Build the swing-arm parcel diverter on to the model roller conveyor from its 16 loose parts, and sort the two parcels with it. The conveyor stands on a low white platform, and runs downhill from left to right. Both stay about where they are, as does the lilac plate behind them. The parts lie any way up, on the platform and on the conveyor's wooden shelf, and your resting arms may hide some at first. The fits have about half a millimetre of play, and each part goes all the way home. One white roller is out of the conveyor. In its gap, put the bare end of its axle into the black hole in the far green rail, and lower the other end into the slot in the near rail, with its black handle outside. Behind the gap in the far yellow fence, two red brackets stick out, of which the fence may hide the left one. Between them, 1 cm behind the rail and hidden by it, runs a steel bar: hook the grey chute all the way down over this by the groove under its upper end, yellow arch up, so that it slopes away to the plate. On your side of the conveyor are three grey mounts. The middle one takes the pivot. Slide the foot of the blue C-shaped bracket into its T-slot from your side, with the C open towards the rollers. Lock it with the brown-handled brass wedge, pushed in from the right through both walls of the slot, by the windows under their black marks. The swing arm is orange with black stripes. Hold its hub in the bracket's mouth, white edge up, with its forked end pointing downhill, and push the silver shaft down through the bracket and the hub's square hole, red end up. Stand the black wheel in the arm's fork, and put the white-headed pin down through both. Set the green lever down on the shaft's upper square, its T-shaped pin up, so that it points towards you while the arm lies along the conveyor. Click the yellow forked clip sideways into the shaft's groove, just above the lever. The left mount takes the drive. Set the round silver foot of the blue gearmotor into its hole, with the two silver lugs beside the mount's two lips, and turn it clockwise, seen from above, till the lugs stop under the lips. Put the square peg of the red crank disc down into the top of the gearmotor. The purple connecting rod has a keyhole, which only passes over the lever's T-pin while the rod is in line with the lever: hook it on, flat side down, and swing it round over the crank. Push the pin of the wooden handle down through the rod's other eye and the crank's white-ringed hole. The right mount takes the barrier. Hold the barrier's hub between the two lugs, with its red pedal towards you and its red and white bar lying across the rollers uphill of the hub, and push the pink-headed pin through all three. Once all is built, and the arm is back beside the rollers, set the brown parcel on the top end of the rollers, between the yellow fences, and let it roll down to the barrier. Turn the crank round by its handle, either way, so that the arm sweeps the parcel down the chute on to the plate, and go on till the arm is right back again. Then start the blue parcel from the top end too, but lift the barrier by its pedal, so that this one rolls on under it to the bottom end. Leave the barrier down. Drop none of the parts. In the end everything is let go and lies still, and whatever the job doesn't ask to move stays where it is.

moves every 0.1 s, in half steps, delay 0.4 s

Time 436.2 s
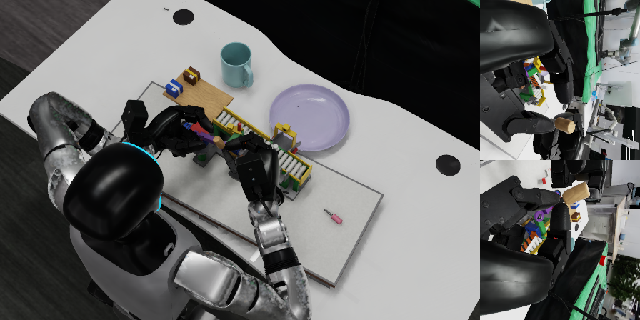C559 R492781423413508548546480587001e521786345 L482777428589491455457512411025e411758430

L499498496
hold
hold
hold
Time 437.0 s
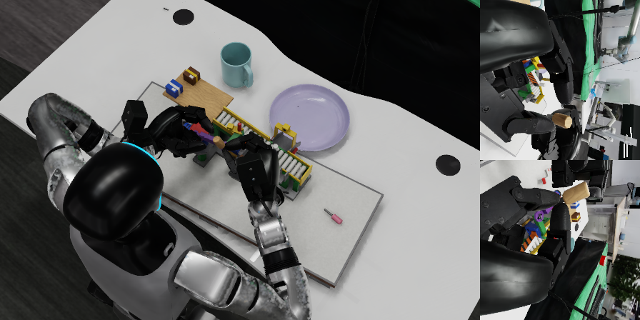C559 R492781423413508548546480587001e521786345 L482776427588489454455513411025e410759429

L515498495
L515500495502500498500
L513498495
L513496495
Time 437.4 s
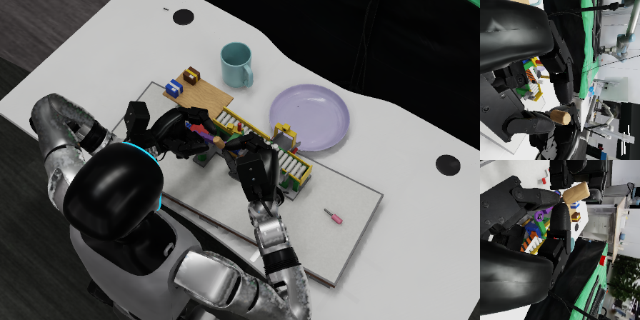C559 R492781423413508548546480587001e521786345 L484775425587487453455514412025e412760430

L513496495
L511496496502500500493
L507496497502500500493
L502498498
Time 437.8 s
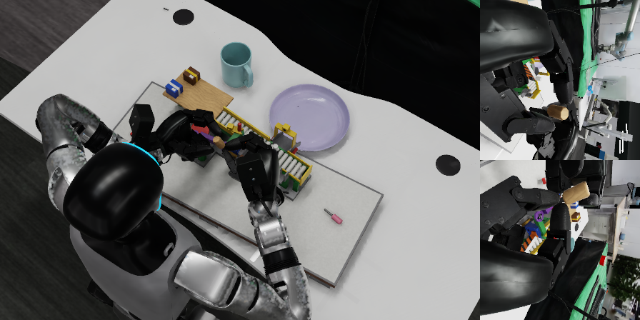C559 R492781423413508548546480587001e521786345 L486775424587487453455514412025e414761430

hold
hold
hold
hold
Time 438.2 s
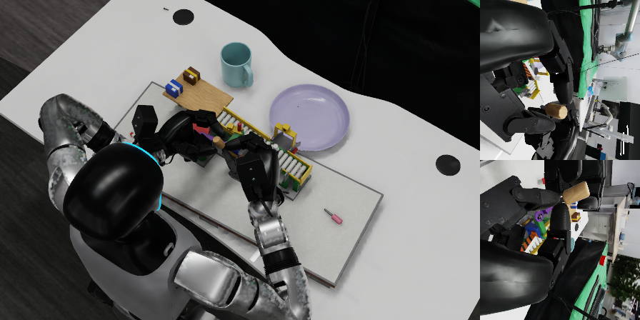C559 R492781423413508548546480587001e521786345 L487775424588488453455514412024e415761431

L502498500500500500478
L502498500500500500478
L500500500500500500488
L500500500498500500490
L500500500500500500490
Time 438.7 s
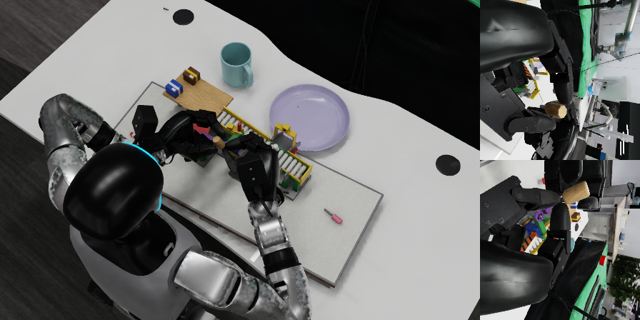C559 R492781423413508548546480587001e521786345 L487775424587488453455515412019e415761431

L500500500500500500490
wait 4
R500500500500500500520
R500500500500500500520
R507500495500500500516
R514498491500500500511
R519496490500500500508
R518494492500500500507
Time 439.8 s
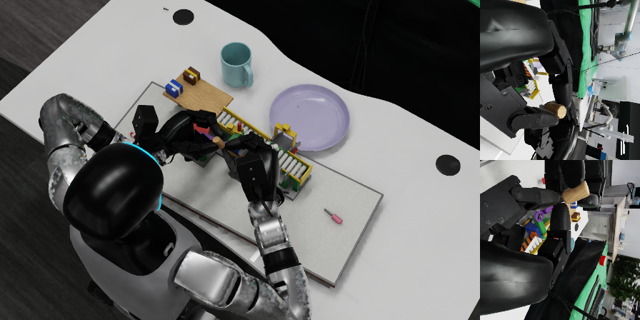C559 R492781423413508548546480587007e521786345 L487775424587488453455515412014e415761431

R516494491502500500506
R516496491502500502505
R516494493502500502505
R516496493500500502505
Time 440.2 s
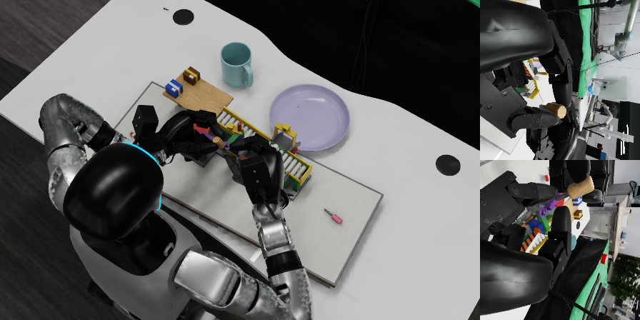C559 R495781421413510548546480587013e522785343 L488775424587488453455515412014e415761431

R511496494500500502505
R507496497500500502505
R504496501
hold
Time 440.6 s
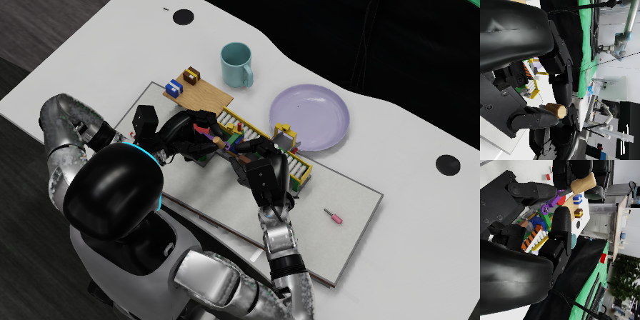C559 R497781420413510548546480587014e522784341 L488775424587488453455515412013e415761431

hold
hold
L494502511498490510490
L490506520496480520490
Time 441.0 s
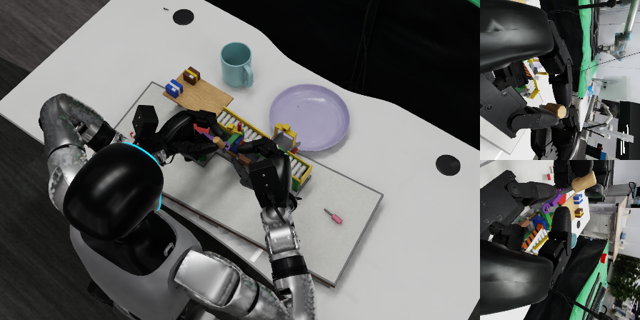C559 R498781419413509548546480587014e523784340 L488775424587488453455515412013e415761431

L477514540494474527490
L467524552493474531490
L460530563494474529490
L461532561492476527490
L470526547494482521490
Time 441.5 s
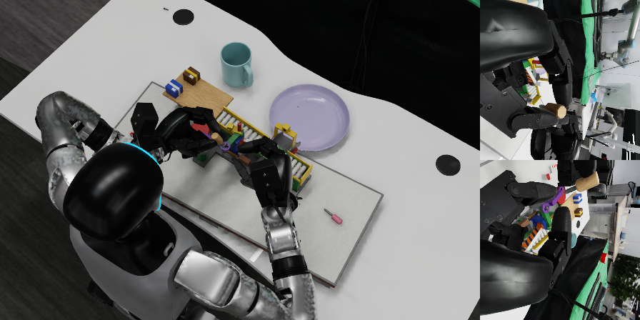C559 R498781419413509548546480587014e523784341 L486775427592495461461511408013e413758430

L475528542496484520490
L478530536496484520490
L478530536496484518490
L479526530497486516490
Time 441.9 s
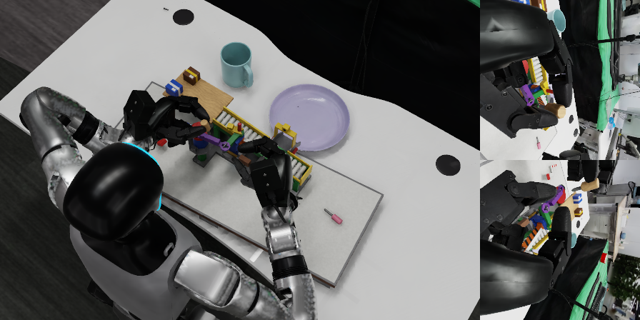C559 R498781419413509548546480587014e523784341 L480778437596507473473504404013e408753429

L485524523497488514490
L490524516499490512490
L491522512500490510490
L494522511500492508490
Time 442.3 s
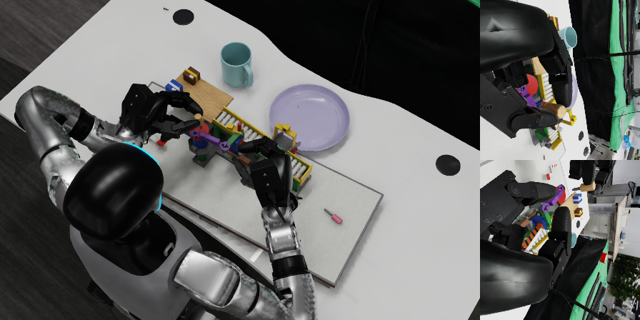C559 R498781419413509548546480587014e523784341 L476783443597517482482499402013e407751428

L492522509498492508490
L492524509498492510490
L492520509498492508490
L492516507499494506490
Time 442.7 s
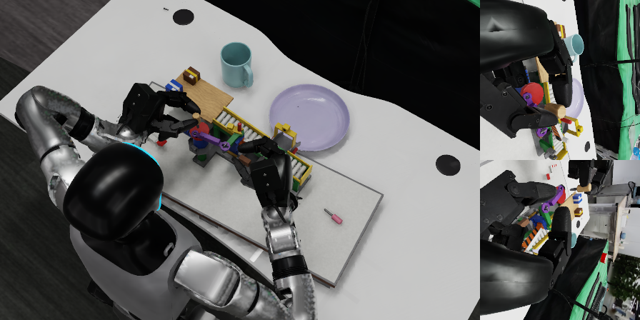C559 R498781419413509548546480587014e523784341 L476786445597521486486497401013e407752428

L493510505499496504490
L495508505
L495508505
L495508505
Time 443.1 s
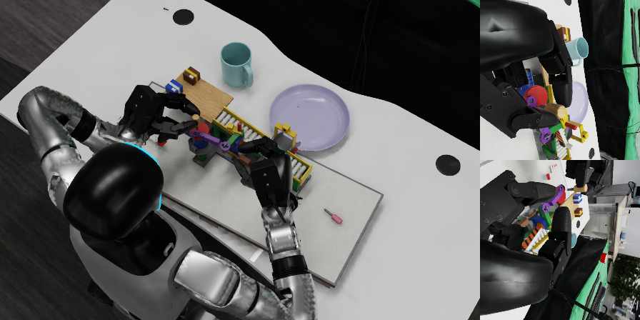C559 R498781419413509548546480587014e523784341 L475788445596524488489496401013e408752428

L495506503
hold
hold
hold
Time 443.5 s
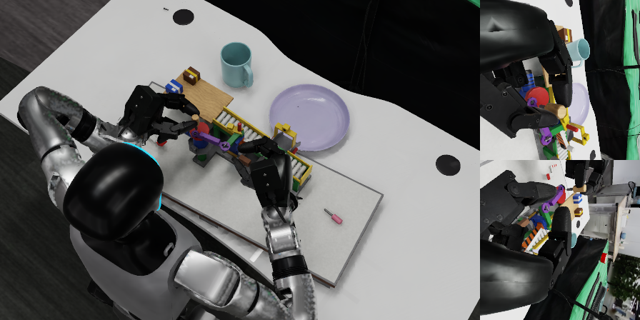C559 R498781419413509548546480587014e523784341 L475789446596525489490496401013e408752428

hold
hold
L498500500
L498502500
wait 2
L500504498
L500506498
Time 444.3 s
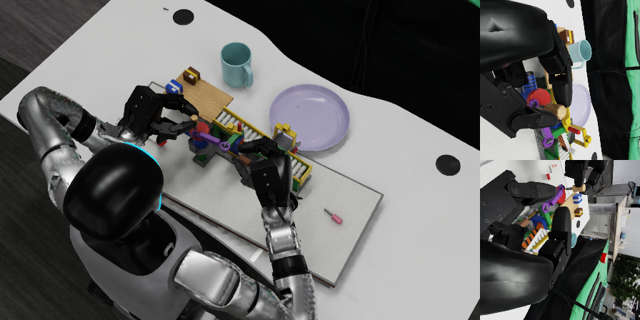C559 R498781419413509548546480587014e523784341 L474789446596526490491496401013e408753428

L502510498
L502510498
L500506500
hold
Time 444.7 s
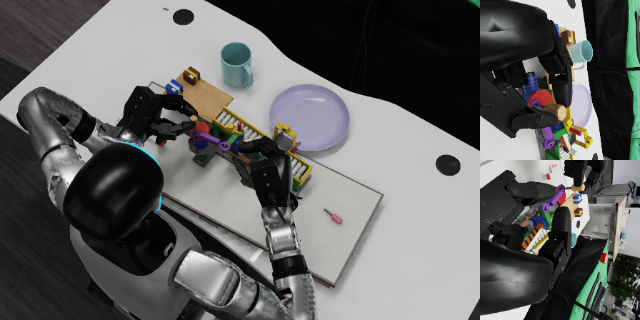C559 R498781419413509548546480587014e523784341 L474790446596526490491495401013e408753428

hold
hold
L502500498502500500490
hold
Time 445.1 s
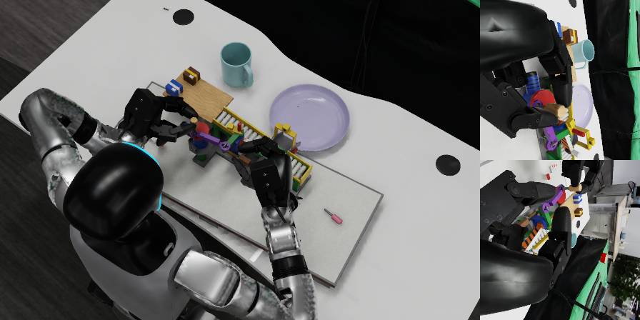C559 R498781419413509548546480587014e523784341 L474791446596526490491496401013e408754429

L500502498
hold
L500504498
L502504498
L500506500
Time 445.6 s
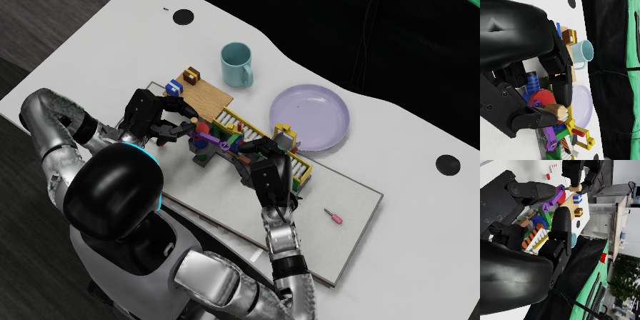C559 R498781419413509548546480587014e523784341 L474791446596526490491496400013e408754429

L500506500
L500506500
L502506500
L500508500
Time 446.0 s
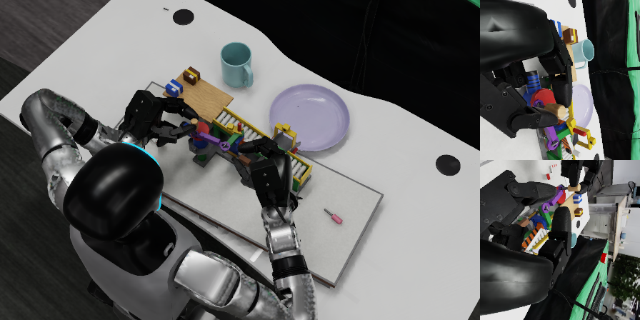C559 R498781419413509548546480587014e523784341 L474792445596526490491496400013e408755429

L500508500
L500510500
L500510500
L500506500
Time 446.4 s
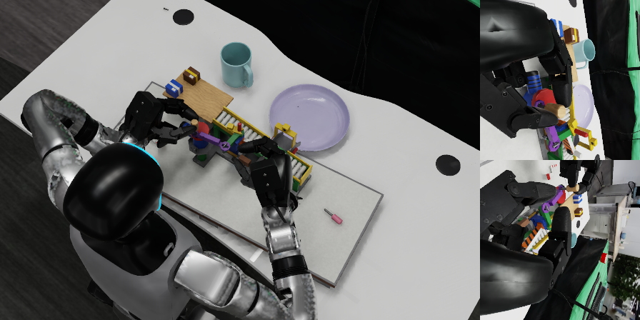C559 R498781419413509548546480587014e523784341 L474793446596526490491496400013e409756429

hold
hold
hold
L500504500
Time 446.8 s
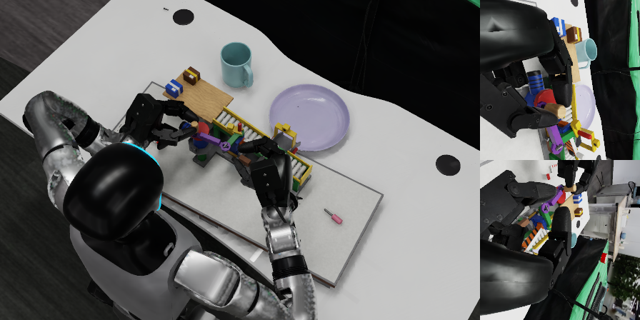C559 R498781419413509548546480587014e523784341 L474795446596526490491496400013e409757429

L502508500
L502510500
L500510500
L500510500
L500510500
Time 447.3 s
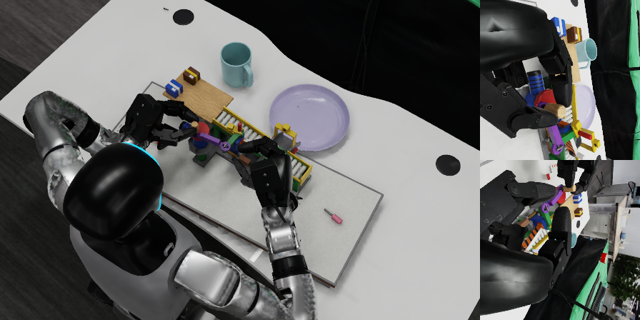C559 R498781419413509548546480587014e523784341 L474795446596526490491496400013e409757429

L500506500
hold
hold
hold
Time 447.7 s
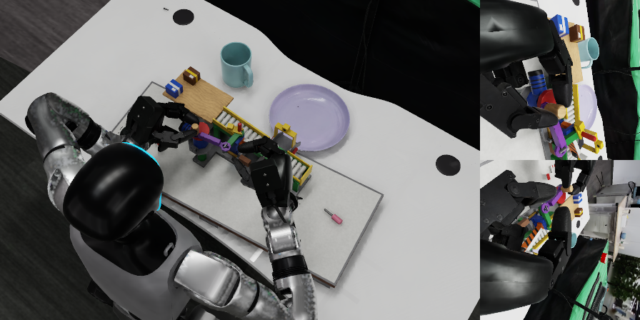C559 R498781419413509548546480587014e523784341 L474797446596526490491496400013e410758429

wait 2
L496502501499484506490
L493500505498468512490
L490500508498470510490
L490500510499480506490
L491500514500488502490
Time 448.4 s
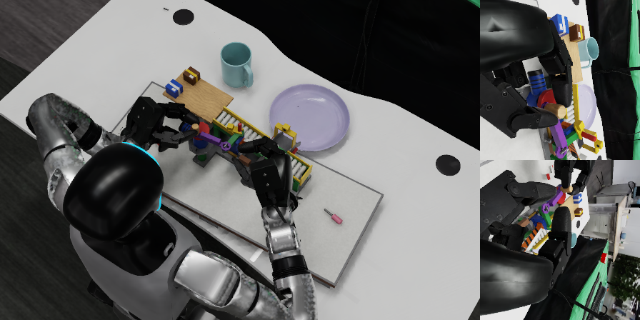C559 R498781419413509548546480587014e523784341 L474797446596526492493497400013e411759429

L492500517498494502490
L494500519
L495500522
L497500516
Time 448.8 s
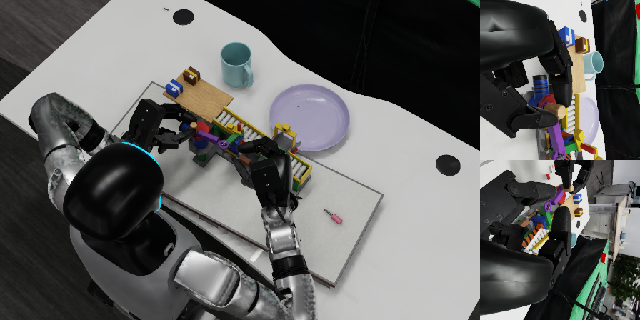C559 R498781419413509548546480587014e523784341 L473797447595530505506497400013e411759430

L501500516
L503500517
L503500515
L500500508
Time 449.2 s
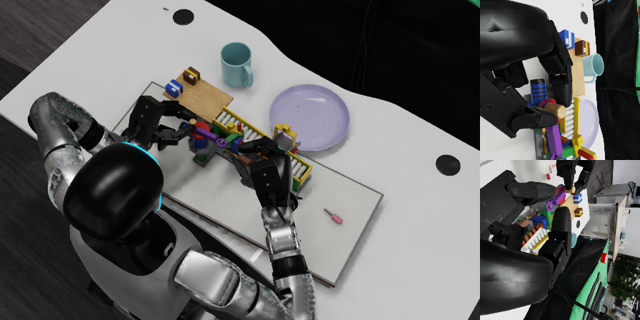C559 R498781419413509548546480587014e523784341 L473797449595530505506496400013e411758430

L499500506
L499500504
L499500504
hold
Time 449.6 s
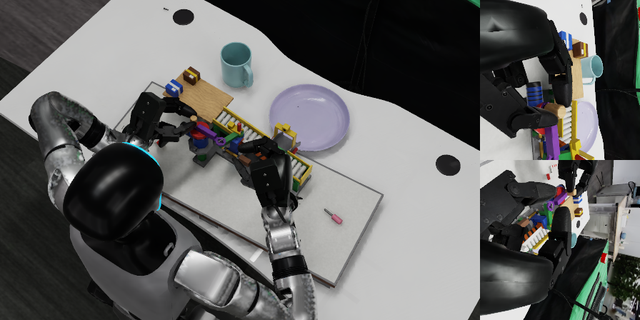C559 R498781419413509548546480587014e523784341 L473797451595530505507496400013e411758430

hold
hold
hold
hold
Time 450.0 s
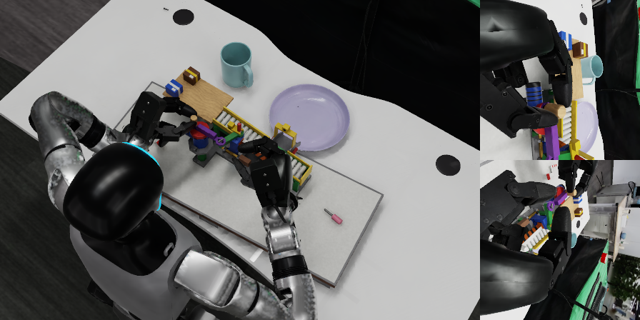C559 R498781419413509548546480587015e523784341 L473797451595530505507496400013e412758430

L500500502502498500519
L500500502502498500519
L500500500500500500515
L503496496499502496509
L503496496499502496507
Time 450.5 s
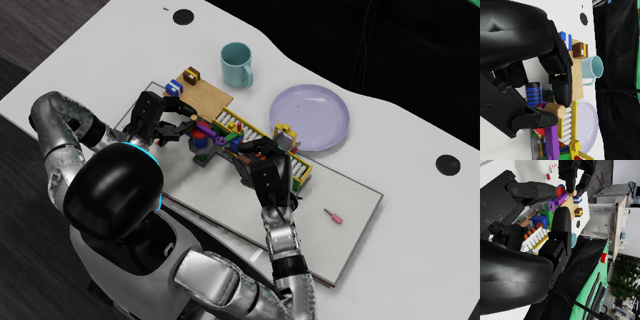C559 R498781419413509548546480587015e523784341 L473797451595530506508496400013e412758430

L500496498500500498506
L502496498500500498506
L500498500500500500505
L500498500502500500505
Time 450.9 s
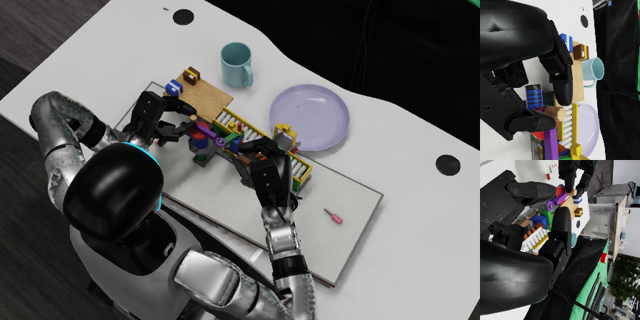C559 R498781419413509548546480587015e523784341 L473798452595531507508496400021e412758430

L500498500502500500505
L502498500502500500505
L502500498500502500505
L502500500500502500505
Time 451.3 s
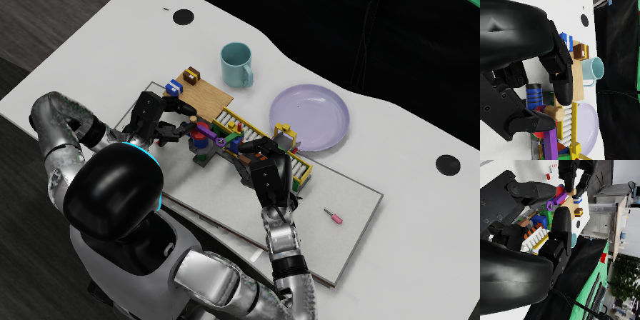C559 R498781419413509548546480587015e523784341 L473797452595531507509495400022e412758430

R522516494498500498500 L495498495500502498505
R543530489496502497500 L488496491500500500505
R563542485488508487505 L473494482500500500505
R569542484480514479505 L463496474
R547528489483510482505 L472498478
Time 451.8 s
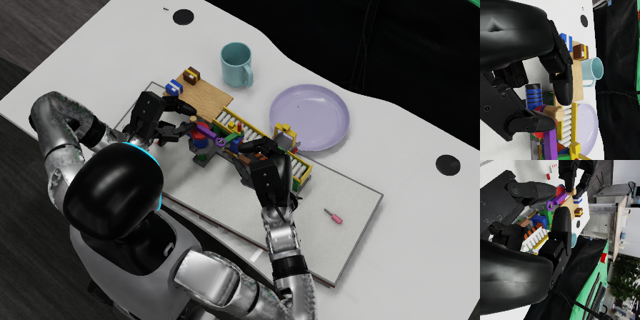C559 R498781419412509547545481587015e523783340 L473797452595530507508496400022e411758429

R547532489483512484506 L483500484502508511500
R556540487479512481506 L488504491506512522500
R558538486479512481506 L487508493505512526500
R560540486479512481507 L489514494505514526505
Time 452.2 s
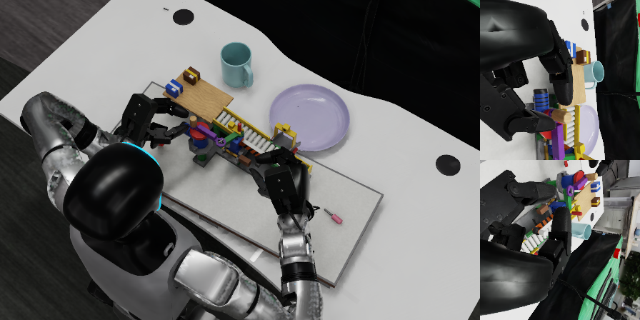C559 R509788416416521551549485586015e524780336 L468796449595530507508496400022e408756428

R564542487480514479506 L486514497506514528505
R566544485480514479506 L484514499506514528505
R565546483477514481507 L484518501506514528505
R569548484478514479506 L484520501506514528505
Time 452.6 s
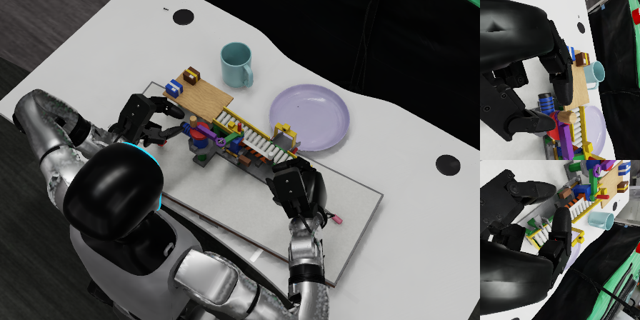C559 R517794414422535552552490585017e526777335 L466796448591541502502501400022e406752427

R567546483478512479506 L483520505506512528505
R569548482478512479506 L480520508506512530506
R572548480476514479506 L478524510508512530506
R565544483478514479506 L480522510508512528505
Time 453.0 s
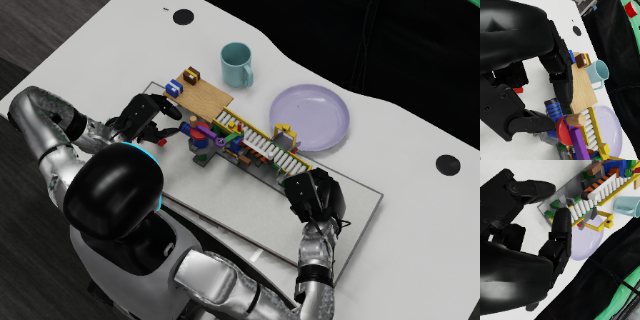C559 R528802412431550553558494581019e527776335 L464797448583555497492506401023e405749426

R563548483476514479507 L477526513508512530506
R565552481474516476506 L476526517509514533505
R557544483477512481506 L479524514508512528505
R555544483476514479505 L478526516508514530506e498504500
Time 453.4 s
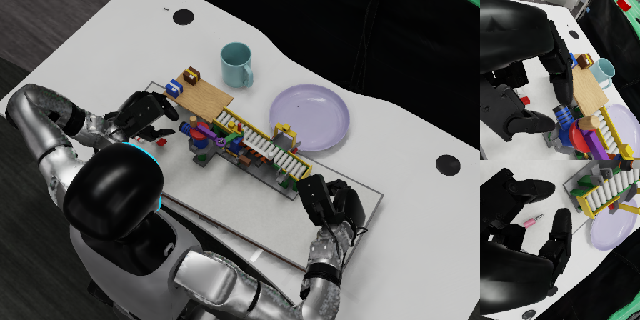C559 R539809409442564550563497578020e528775337 L461800449573568494483509402024e404747426

R557548483470516475505 L476530517509516535506e502506502
R552558486476514479505 L475530523515518538506
R546564487483512484505 L474530525516518540506
R531542488492506490505 L475532523514518540506
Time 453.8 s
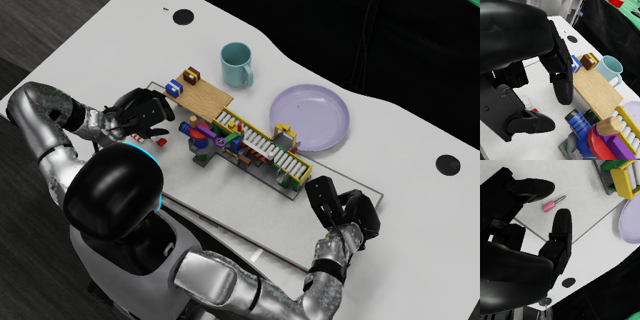C559 R548817407453576544568499574022e528776341 L458804451559580492473510404024e405746426

R520518492495502493505 L473534523514518542506
R511502494 L473534521514518542506
R507500497 L475532519514516540505
R504498499 L481522514508510528505
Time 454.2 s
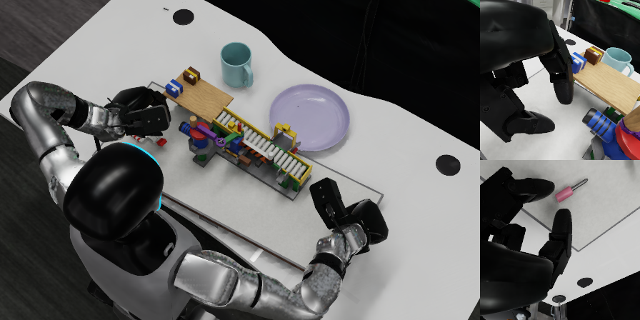C559 R554827406462584538572501569022e527778346 L454810455539592493459510410026e407747428

R504498499 L485518511509508524505
R504498499 L488518510509508524505
R504498499 L490518510509510524505
L489510512508506518505
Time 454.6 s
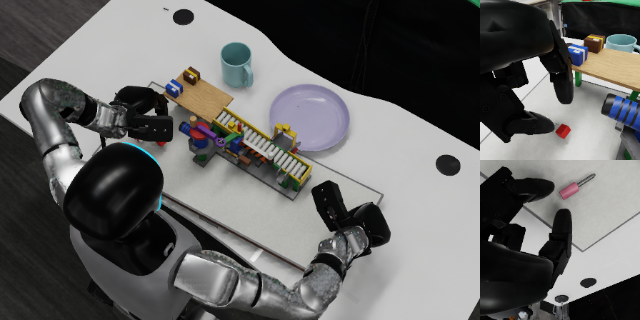C559 R555827406463585538572501569023e527778346 L451815457517598497447506415026e411748430

L492510509506506518505
L495514505506506520505
L495516505508508522505
L492514507508506520500
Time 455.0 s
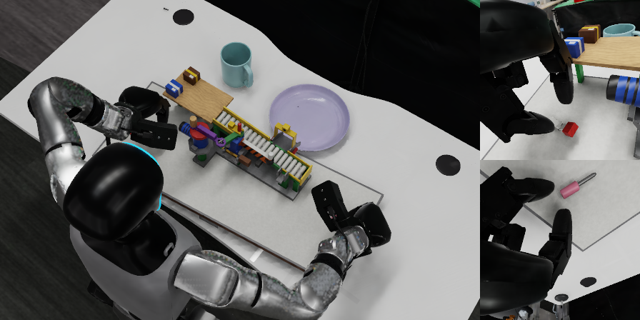C559 R555827406464585537572501569023e527778346 L450818458505600500441503419027e415748431

L492508509507504514500
L494502509505500507500
L494498509
L496498507
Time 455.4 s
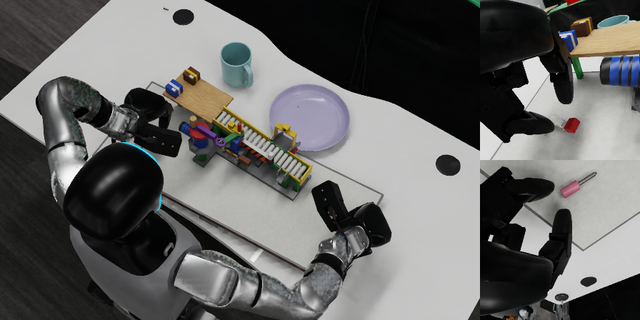C559 R555827405464585537572500569023e527778346 L450820457494600503437498423027e417749432

L497500505
L495500505
L497500504
hold
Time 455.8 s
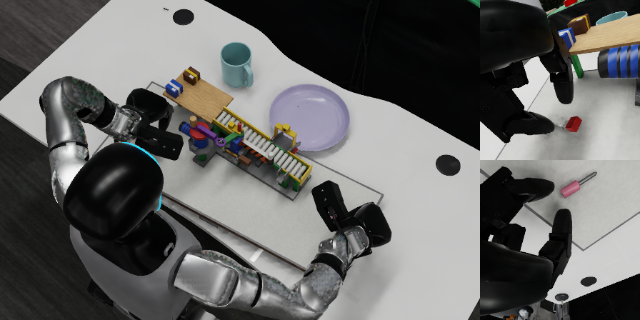C559 R555827405464585537572500569023e527778346 L450821458491600504436498423027e419750432

hold
hold
hold
R494510507 L507510495500502498500
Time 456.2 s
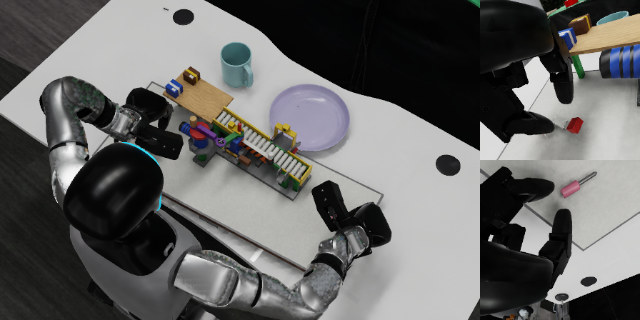C559 R555827405464585537572500569023e527778347 L450821458491599505436498423027e419750432

R487520512500502500500 L512518490
R490518510 L510516490
R490518508 L509516494501500496500
R492518507 L507518495
R491514506 L508516493
R492512507 L505512497
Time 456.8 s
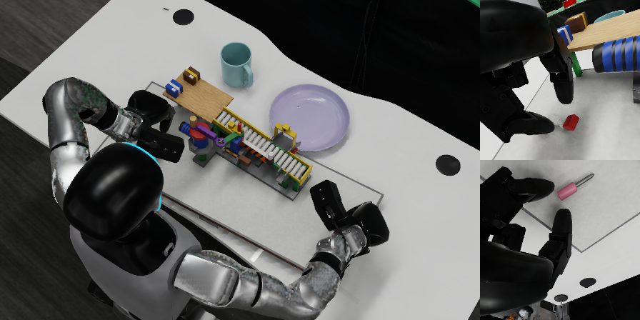C559 R554829407464585538573500569023e527779348 L451823457491599506435499424027e420751433

R492512507 L503514496500500498500
R492512507 L503514496
R493510505500500502493 L502514498
R493508503500500502493 L500516498
